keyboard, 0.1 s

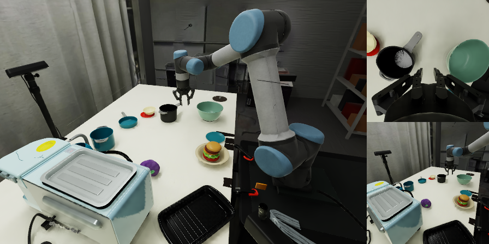R 11 481 1045, 9 100 4, 99 -9 7, 32. Camera 608, 0 51 86, 100 0 0

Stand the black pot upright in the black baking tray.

> a5 f1 e1
